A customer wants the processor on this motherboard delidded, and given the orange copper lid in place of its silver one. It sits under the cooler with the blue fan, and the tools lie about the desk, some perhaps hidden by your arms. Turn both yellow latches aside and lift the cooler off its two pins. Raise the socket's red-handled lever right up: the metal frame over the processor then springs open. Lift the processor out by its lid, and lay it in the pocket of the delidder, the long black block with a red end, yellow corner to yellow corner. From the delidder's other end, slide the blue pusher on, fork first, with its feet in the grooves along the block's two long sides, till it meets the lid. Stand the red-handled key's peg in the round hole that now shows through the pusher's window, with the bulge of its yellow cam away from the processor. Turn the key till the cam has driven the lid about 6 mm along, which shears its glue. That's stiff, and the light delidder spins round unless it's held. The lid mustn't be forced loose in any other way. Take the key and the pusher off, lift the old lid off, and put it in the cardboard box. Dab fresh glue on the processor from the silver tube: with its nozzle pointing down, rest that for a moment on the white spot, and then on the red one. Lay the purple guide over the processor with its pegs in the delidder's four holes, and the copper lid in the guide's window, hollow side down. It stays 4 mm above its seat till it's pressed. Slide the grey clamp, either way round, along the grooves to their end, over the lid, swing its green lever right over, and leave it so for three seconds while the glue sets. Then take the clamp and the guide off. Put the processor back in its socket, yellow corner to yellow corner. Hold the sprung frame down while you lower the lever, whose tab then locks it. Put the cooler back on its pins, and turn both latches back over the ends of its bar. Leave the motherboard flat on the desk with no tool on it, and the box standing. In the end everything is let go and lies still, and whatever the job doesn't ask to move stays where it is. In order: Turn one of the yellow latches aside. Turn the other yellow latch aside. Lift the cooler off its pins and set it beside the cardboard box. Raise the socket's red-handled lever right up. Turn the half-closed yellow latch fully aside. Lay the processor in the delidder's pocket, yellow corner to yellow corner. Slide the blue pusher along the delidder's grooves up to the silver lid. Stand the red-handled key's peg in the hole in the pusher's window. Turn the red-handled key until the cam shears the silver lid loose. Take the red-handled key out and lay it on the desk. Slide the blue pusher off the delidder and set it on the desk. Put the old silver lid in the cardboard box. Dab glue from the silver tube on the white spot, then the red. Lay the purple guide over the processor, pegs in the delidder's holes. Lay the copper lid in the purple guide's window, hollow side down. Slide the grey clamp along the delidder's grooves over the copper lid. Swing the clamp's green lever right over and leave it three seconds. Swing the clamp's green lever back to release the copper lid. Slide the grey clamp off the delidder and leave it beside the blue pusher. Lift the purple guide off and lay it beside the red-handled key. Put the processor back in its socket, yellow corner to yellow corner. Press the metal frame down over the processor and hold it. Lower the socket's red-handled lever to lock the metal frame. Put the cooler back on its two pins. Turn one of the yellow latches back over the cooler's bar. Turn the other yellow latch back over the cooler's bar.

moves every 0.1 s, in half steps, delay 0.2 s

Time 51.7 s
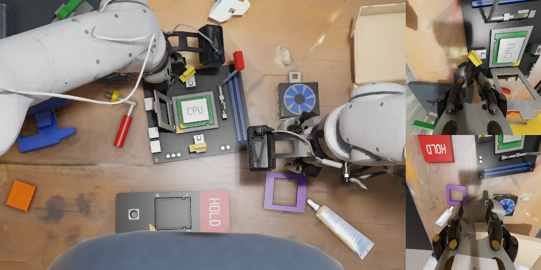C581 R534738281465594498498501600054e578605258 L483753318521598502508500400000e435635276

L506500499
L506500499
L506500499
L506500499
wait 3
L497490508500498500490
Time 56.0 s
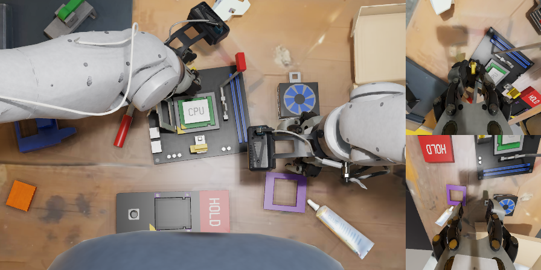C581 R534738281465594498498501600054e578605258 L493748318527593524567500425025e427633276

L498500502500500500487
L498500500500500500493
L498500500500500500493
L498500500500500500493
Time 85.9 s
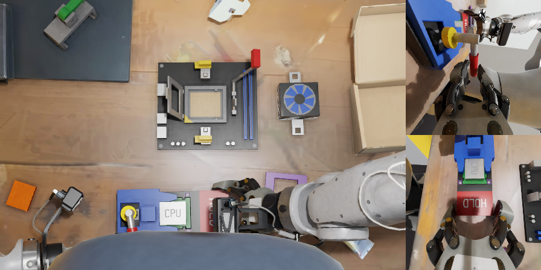C581 R503757254423563497497501600087e577641264 L470740238597523510522403504016e374655235

L501508496
L500510500
L500510500
L500506500e496506488
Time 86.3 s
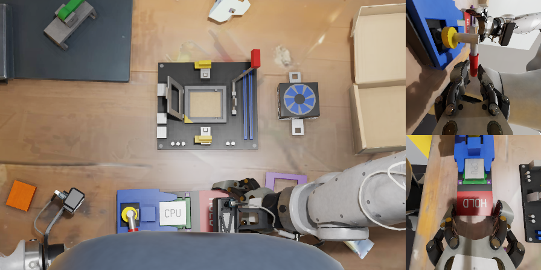C581 R503757254423563497497501600087e577641264 L470741237597523510523403505016e374656235

L500504500e494502489
L498504502
hold
hold
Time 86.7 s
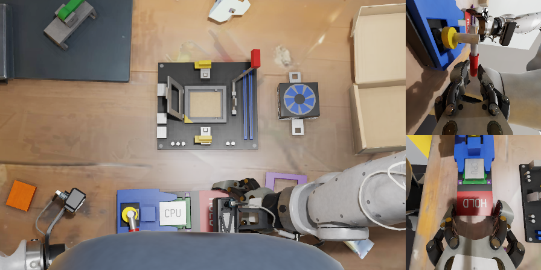C581 R503757254423563497497501600087e577641264 L470741237597523510522403505016e374657234

hold
L498506500
L500512500
L500508500
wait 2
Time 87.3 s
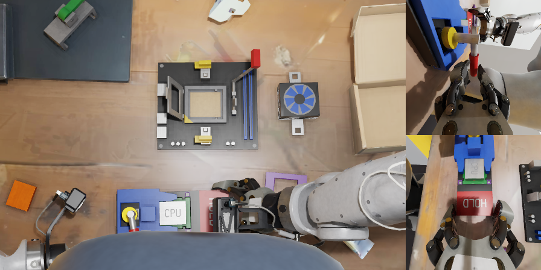C581 R503757255423563497497501600087e577641264 L470743237597523510523403505016e375658235

hold
L500506500
L500514500
L500512500
L500504500
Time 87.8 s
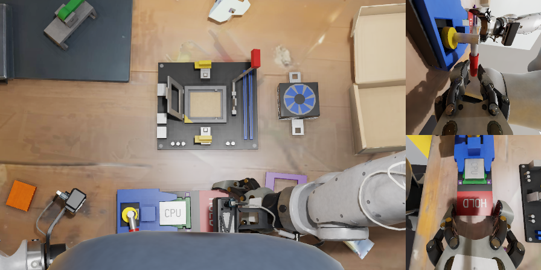C581 R503757255423563497497501600087e577641264 L470744237597523510523403505016e375658235

L500500500500498500514
L500500500500498500514
L500500500500500500512
hold
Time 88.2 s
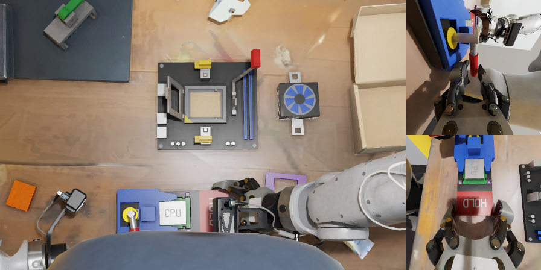C581 R503757255423563497497501600087e577641264 L470745237597523511523403505022e376659235

hold
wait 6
L481496497
L461490495
L457494494501506522500
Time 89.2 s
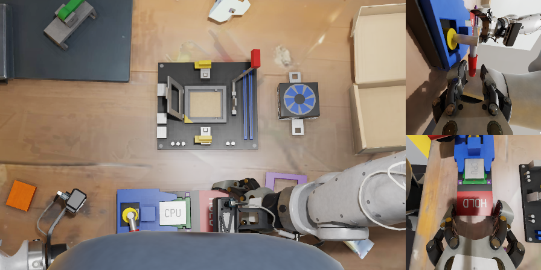C581 R503757255423563497497501600087e577641264 L470745237597523511523403505029e375658234

L465496493502512544500
L484488500506516558500
L499490504507518568500
L509482507507520568470
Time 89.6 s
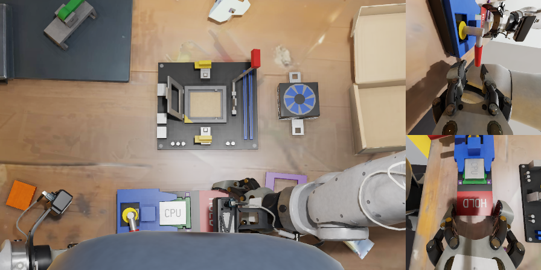C581 R503757255423563497497501600087e577641264 L461746235589546504546411502029e369648231

L510484503508522570470
L512486502508522572483
L514488498506524574500
L516502498506522558500
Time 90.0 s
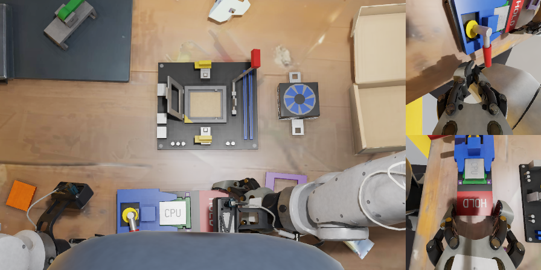C581 R503757255423563497497501600087e577641264 L459747235552585497585448491000e369641233

L518516498506520542500e586552593
L516514496502510518500
L508504499
hold
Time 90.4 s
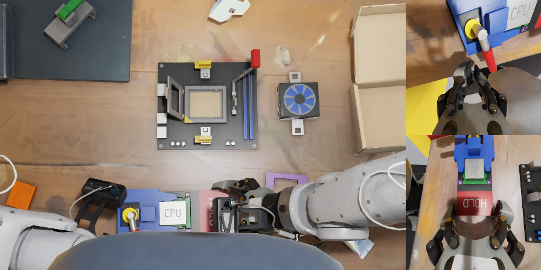C581 R503757255423563497497501600087e577641264 L461748235516599496596483478000e381648250

hold
L525500503
L549500503
L563500503
L558500508
